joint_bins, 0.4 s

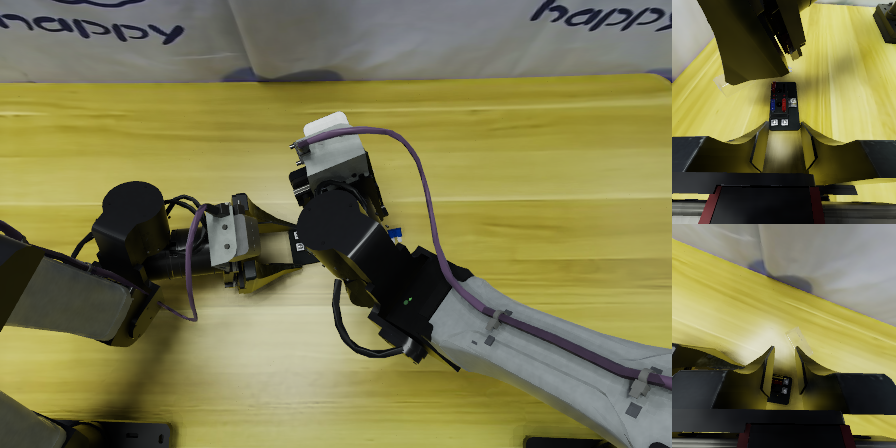R joints 55 109 54 25 31 10, 336 28 70, 85 31 -43, 39 -92 10, 33. L joints -19 113 20 67 57 22, 256 80 18, 19 -95 -24, -98 -20 0, 50. Camera 143 11 629, 23 2 -97, 3 -100 -1

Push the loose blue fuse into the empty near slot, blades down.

111 136 169 40 94 136 97 128 129 128 130 129 127 102
